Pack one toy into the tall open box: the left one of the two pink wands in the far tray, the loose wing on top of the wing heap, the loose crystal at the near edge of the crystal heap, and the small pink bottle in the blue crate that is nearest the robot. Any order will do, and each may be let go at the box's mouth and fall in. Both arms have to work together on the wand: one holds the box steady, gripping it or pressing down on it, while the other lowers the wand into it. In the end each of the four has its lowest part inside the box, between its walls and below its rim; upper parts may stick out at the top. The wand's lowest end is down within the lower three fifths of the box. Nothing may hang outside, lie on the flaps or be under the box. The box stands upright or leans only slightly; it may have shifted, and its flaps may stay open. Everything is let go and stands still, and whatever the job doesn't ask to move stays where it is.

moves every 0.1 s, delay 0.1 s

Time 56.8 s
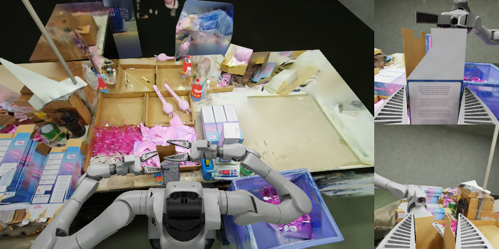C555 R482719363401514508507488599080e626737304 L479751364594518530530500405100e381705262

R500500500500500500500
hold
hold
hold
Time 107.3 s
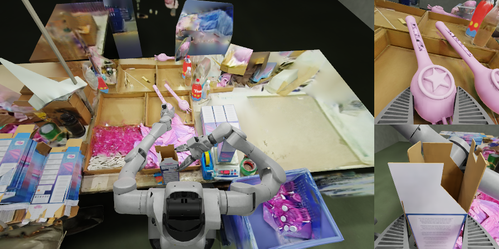C555 R490755363422558476470499595104e609744338 L473813506496558582597483517078e434736364

L499484500
L499484500
L500484500
L500484501
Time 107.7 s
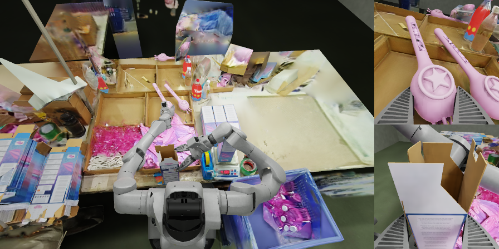C555 R490755363422558476470499595104e609744338 L473807505496558582597483517078e431736364

L500487501
L499491502
L499494502
L499495502
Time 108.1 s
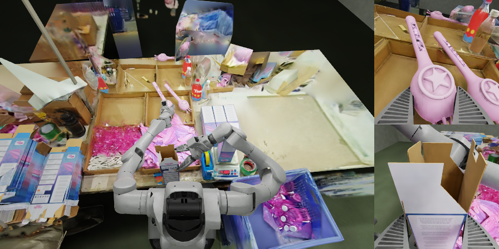C555 R490755363422558476470499595104e609744338 L473805505496558581597483517078e430736364

L500496502
L500496502
L500496502
L500497501
hold
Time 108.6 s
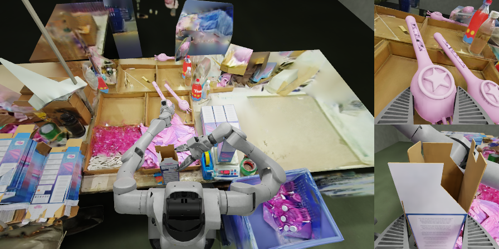C555 R490755363422558476470499595104e609744338 L472804506496558582597483517078e430736364

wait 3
L501498501502500499490e498503497
L501494502505500497490e496510492
L499488504510499494490e494520485
L496481503514498493490e492529477
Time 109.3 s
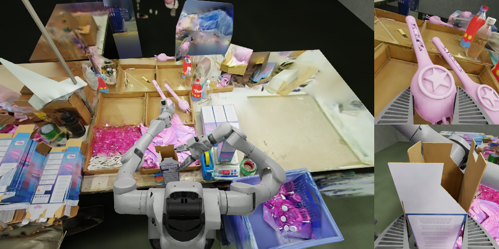C555 R490755363422558476470499595104e609743338 L473799508498551586596477516077e429740360

L490473499518498492490e491535469
L480462493522497492490e489540460
L465451482526495494490e487541451
L451439469529494496490e486540443
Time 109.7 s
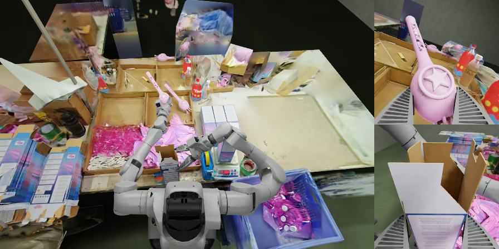C555 R490755363422558476470499595104e609743338 L464779507497521598593464511077e424753346

L441429452531494501490e485537436
L439422434532494506490e486532430
L446419416532495512490e486526426
L459418402531496517490e487518425
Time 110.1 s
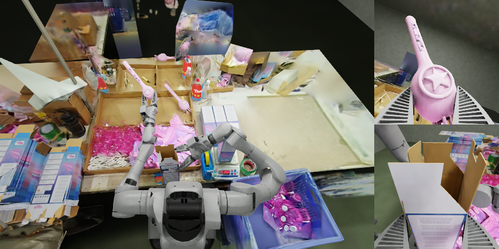C555 R490755363422558476470499595104e609743338 L438742484489473596595469502077e419765321

L478423394528498521490e487510426
L499433394524499524490e488503430
L517446399521500526490e490497437
L529460410517502525490e492494445
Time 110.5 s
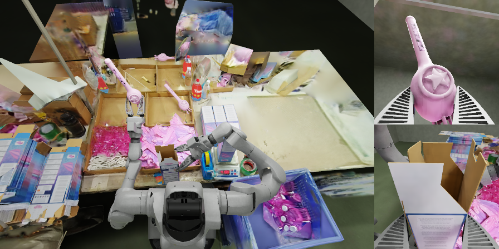C555 R490755363422558476470499595104e609743338 L434711442502438578600503500077e415768295

L533474426513503522490e494492455
L530485445509503517490e495492467
L521494467505502510490e497494479
L510499485501501504490e499497490
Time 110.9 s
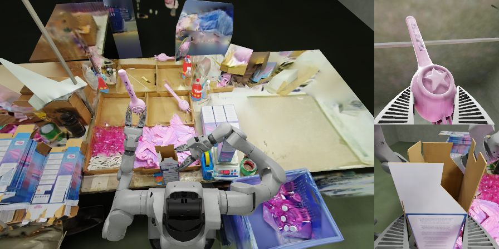C555 R490755363422558476470499595104e609743338 L445702420521430569596527499077e413766281

L504501495
L502502499
L501503500
L501502500
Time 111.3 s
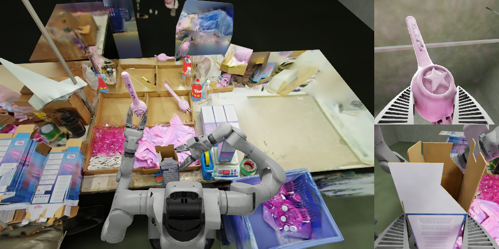C555 R490755363422558476470499595104e609743338 L446702418521431569596528499077e412765279

L501502500
L501502500
hold
L499500499501499501490e499499500
L493497497502497504490e496497498
L484493493503493508490e492494494
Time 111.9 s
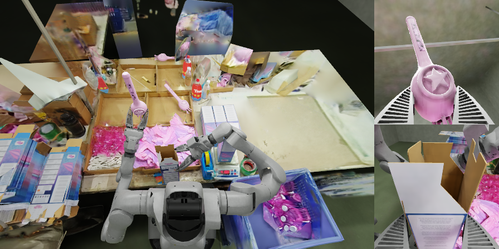C555 R490755363422558476470499595104e609743338 L445702418522431569595531501077e411764278

L477489488505490512490e489490490
L475485483507488515490e486487488
L474481478509487518490e483484486
L477478474510486522490e481480484
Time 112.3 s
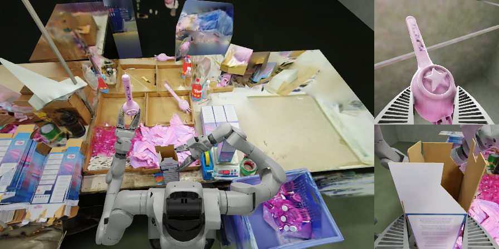C555 R490755363422558476470499595104e609743338 L433696412525430567585549521077e406759274

L481475471511485525490e481477482
L487474468512486528490e480474481
L495474466513488530490e480471481
L503476466513489532490e481469482
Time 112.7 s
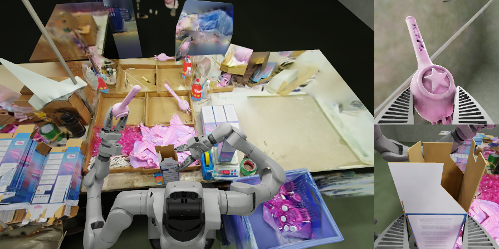C555 R490755363422558476470499595104e609743338 L425685400538431562552571547077e399749266

L509480467512490533490e483468482
L515485468511492534490e484467482
L519491471511494534490e485466485
L520496473510496534490e487466487
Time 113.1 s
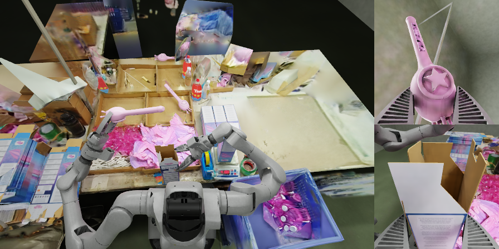C555 R490755363422558476470499595104e609743338 L429677387561446558505576565077e393736259

L519501476508497533490e489467489
L517505479506498531490e491468490
L515507481505499529490e492470492
L511508484504499527490e494473493
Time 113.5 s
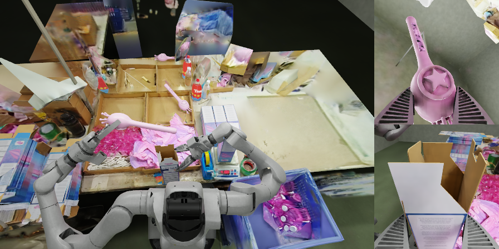C555 R490755363422558476470499595104e609743338 L435678378577472558468562572077e389724254

L508508487503499525490e495476495
L505507489503499521490e496479496
L504506491502500517490e497482497
L502505493501500514490e497486498
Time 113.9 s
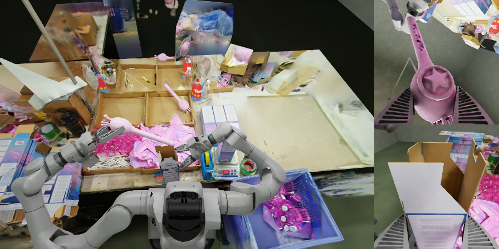C555 R490755363422558476470499595104e609743338 L436680374581494559449545574077e387716252

L501503495501500510490e498490499
L501502497500500506490e499494499
L502502498e500497500
L501502499
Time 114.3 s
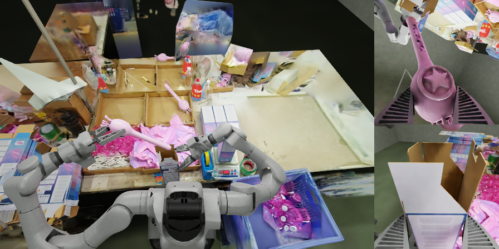C555 R490755363422558476470499595104e609743338 L436680372581502559445539574077e387712252

hold
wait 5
L506500500501501503490e499495501
L521501501502502513490e495482503
L540502501505505524490e491467508
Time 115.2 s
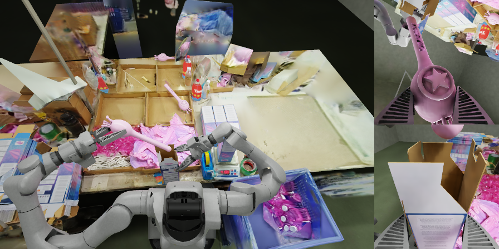C555 R490755363422558476470499595104e609743338 L439681372581508559443534575077e386708253

L553507500507508530490e489458514
L558510498508511530490e489458518
L552512496507511525490e491465520
L536510497505508516490e494478515
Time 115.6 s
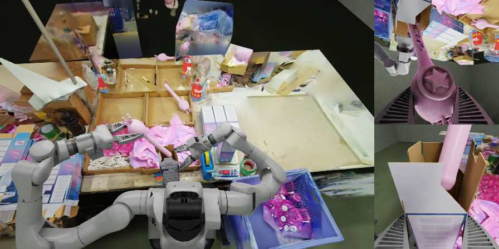C555 R490755363422558476470499595104e609743338 L460683371579534551445502583077e383696257

L517505499502504507490e498490507
L505501501
hold
hold
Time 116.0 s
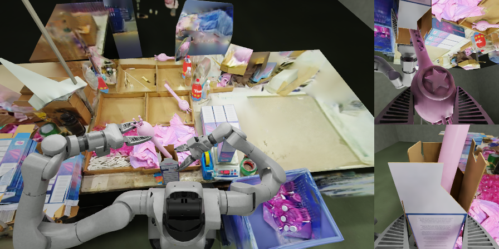C555 R490755363422558476470499595104e609743338 L464685371578539549448498585077e382691260

hold
hold
L508506500502501503490e500498500
L527527496504504513490e499490504
L547550490506507523490e498482509
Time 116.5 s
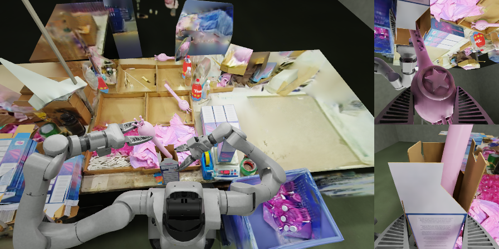C555 R490755363422558476470499595104e609743338 L468688371576543549450490586077e382689261

L554565483506510526490e497478513
L548564478506511523490e498480514
L532546482504509515490e498487510
L514522490501504506490e499494506
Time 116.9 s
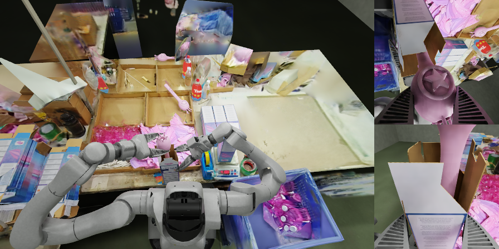C555 R490755363422558476470499595104e609743338 L486710365565560546467469589077e381683264

L504506497
hold
hold
hold
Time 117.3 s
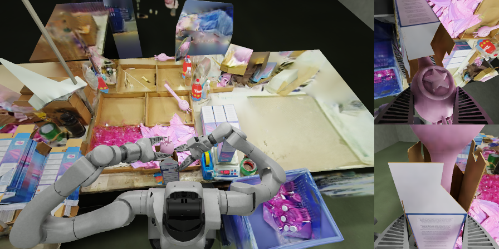C555 R490755363422558476470499595104e609743338 L487712364565561545468468589077e381682265

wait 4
L500500500500500500534
L500500500500500500534
L500500500500500500523
L500500500500500500505
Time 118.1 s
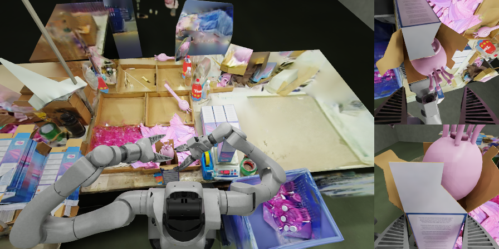C555 R490755363422558476470499595103e609743338 L487712364565561545468468589108e381682265

L500499499
R500500500500500500490 Le502493495
L498495499e503492493
L497493497
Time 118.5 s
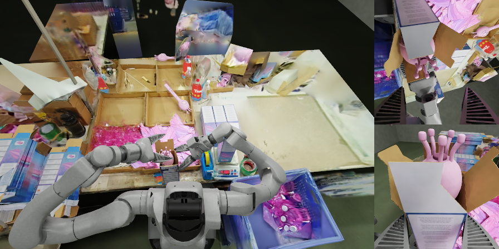C555 R490755363422558476470499595103e609743338 L487711364565561545468468589108e381682264

L496488499
L495487499
L495488498
L496488497e503495494
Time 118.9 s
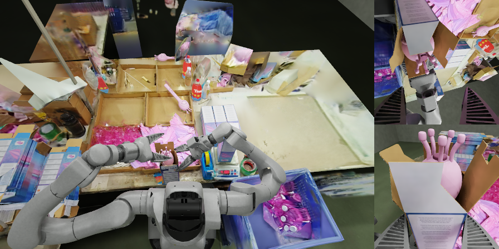C555 R490755363422558476470499595102e609743338 L485707363565561545468468589108e382681263

L496487498e503494493
L496488498
L496488498
L496488498
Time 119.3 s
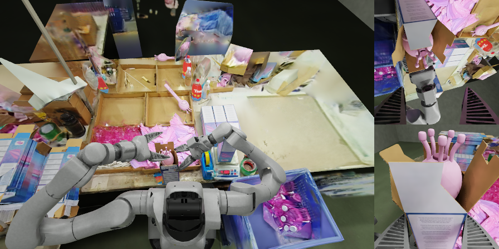C555 R490755363422558476470499595102e609743338 L484702361565561545468468589108e382679262

L496488498
L496488498e502498494
L497492499e503498493
L498497501
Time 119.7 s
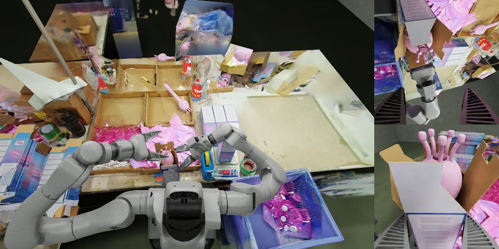C555 R490755363422558476470499595102e609743338 L483698360565561545468469589108e382678262

L499498501
L499497501
L500497502
L500498501
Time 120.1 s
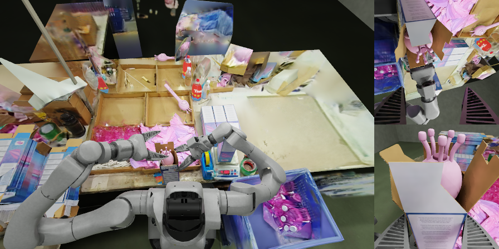C555 R490755363422558476470499595102e609743338 L482698360565561545468469589108e383678261

hold
hold
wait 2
R500500500500500500519
R500499500500500500519
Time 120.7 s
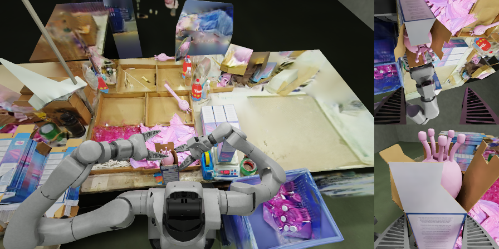C555 R490755363422558476470499595106e610743338 L482698361565561545468468589108e383677261

R504496501500500500514e512486499
R508494502e517480497
R512493507
R511492505
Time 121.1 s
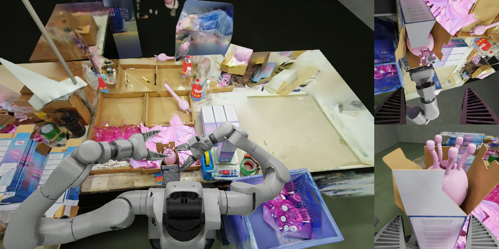C555 R493753363422558476470500595118e614738338 L482698361565561545468468589108e383677261

R511491504
R511492503e515480495
R511492503e517477494
R512492508
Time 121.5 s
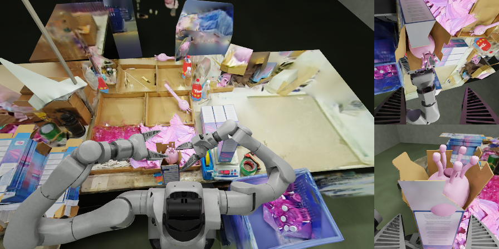C555 R497750364422558475469500595118e617734337 L482698361565561545468468589108e383677261

R511491506
R511491503
R506494502e507490496
R502497500e505493497
